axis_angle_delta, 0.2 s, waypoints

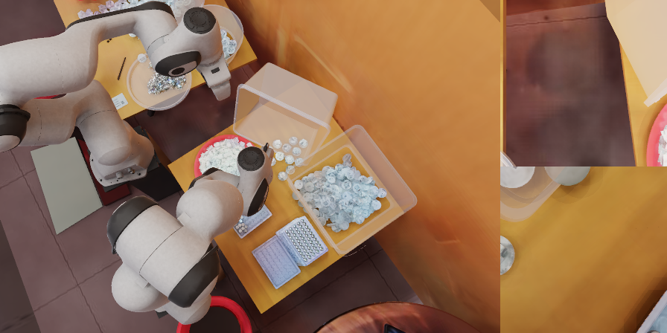R 343 -86 111, 10 -9 -99, -68 -73 0, 22. L 333 232 310, 0 3 -100, -1 -100 -3, 78. Camera 201 -285 1377, 10 20 -97, 89 -45 0

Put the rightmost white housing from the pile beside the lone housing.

right position: -1.0 0.6 1.3; rotation: 0.05 0.99 -0.09 0.5; gripper: 1.8
